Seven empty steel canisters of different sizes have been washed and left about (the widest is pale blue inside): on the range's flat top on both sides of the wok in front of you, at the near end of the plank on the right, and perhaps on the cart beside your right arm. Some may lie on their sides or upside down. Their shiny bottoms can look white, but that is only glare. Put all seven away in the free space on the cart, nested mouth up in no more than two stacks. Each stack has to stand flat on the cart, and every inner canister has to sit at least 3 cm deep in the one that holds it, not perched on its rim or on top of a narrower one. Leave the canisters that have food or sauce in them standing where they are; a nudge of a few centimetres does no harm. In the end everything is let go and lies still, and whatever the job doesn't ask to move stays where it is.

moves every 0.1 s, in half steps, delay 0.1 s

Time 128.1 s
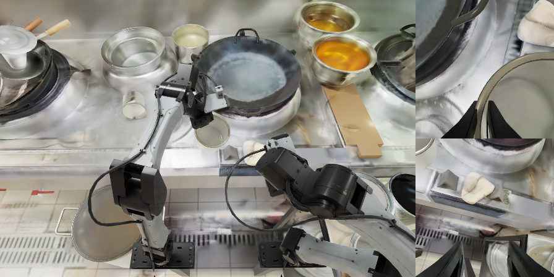C556 R547643324497575566593479529043 L507659377546582533521526406010

R435502487502446487500 L578456420512550495491
R437510487500444487500 L575454426514550494491
R439518483498440486500 L573450427514550494491
R442522482498438486500 L571454426513550493491
R446522482498438486500 L566454435513546491491
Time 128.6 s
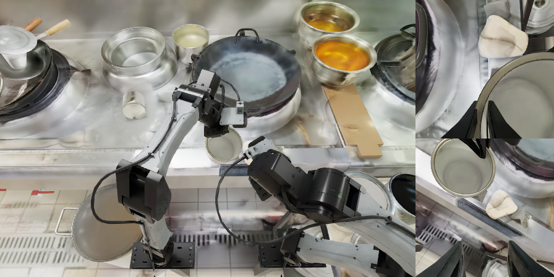C556 R535642324478572566580475554043 L520660364549585518492526404010

R462522483497450487500 L551456452513536488491
R468522484496454489500 L544462457511532487491
R471518486497460492500 L540466460510528489491
R472518488497462492500 L540470460507528490491
R475518487497466492500 L538472461505524489491
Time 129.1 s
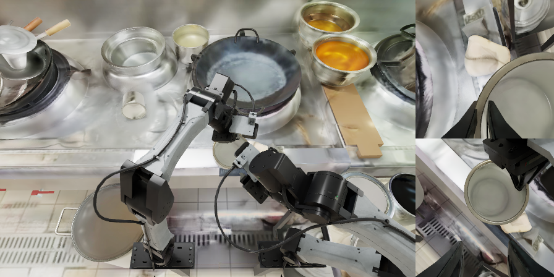C556 R528644324466572560565471571043 L527660359551585513475529408010

R481514488496472494500 L529472470505520489491
R484512487498476495500 L526474471504516488491
R485510490497478496500 L525478472503516490491
R485512490497478496500 L527480469503518490491
R484512492497478496500 L527482469503518490491
